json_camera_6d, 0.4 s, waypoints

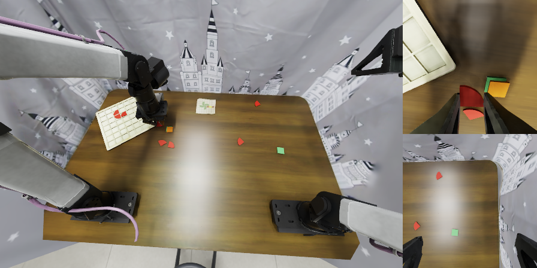R 370 -129 258, 3 -1 100, 100 5 -3, 90. L -170 -44 512, 0 49 87, 99 -9 5, 23. Camera 480, -2 -45 -89
{"right": {"position": [0.370, -0.129, 0.258], "rotation": [0.053, -0.999, -0.012, 0.998, 0.054, -0.034], "gripper": 0.090}, "left": {"position": [-0.170, -0.044, 0.512], "rotation": [-0.108, -0.869, 0.483, 0.994, -0.095, 0.051], "gripper": 0.023}}

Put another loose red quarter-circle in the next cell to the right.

{"right": {"position": [0.370, -0.129, 0.258], "rotation": [0.053, -0.999, -0.012, 0.998, 0.054, -0.034], "gripper": 0.090}, "left": {"position": [-0.220, -0.079, 0.508], "rotation": [-0.235, -0.862, 0.450, 0.972, -0.216, 0.094], "gripper": 0.016}}
